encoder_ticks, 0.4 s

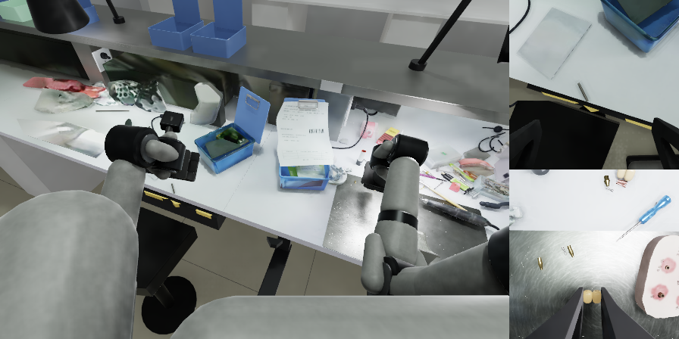R joints -2 -10 20 -105 -8 82 3, 547 -297 35, 38 -16 -91, -38 -92 0, 15. L joints 5 24 8 -138 35 89 19, 510 263 160, 61 10 -79, -6 -98 -18, 89. Torso joints 614. Base. Camera 65 61 605, 70 0 -72, 0 -100 0
2020,1933,2273,858,1953,2982,2077,15,2102,2325,2142,477,2448,3061,2267,89,614,0,0,2048

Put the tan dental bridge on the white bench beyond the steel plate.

2019,1925,2273,855,1940,2983,2063,9,2102,2325,2142,477,2448,3061,2267,89,614,0,0,2048
